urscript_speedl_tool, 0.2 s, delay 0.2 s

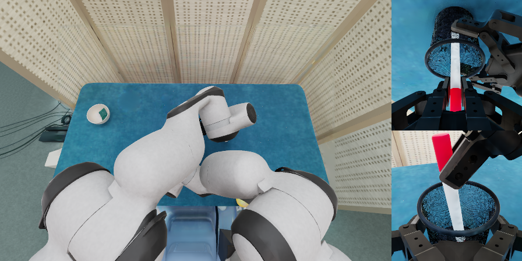R -8 826 293, 29 38 88, 95 0 -31, 79. L -5 752 296, -58 80 14, -25 -2 -97, 14. Camera 894, 0 93 36, 100 -1 0

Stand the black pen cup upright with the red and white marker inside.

speedl(in_tool([0.000, 0.000, 0.000, 0.00, 0.00, 0.00]), a=5) # right
rq_move(139) # right
speedl(in_tool([0.001, 0.001, 0.001, 0.00, 0.00, 0.00]), a=5) # left
rq_move(255) # left
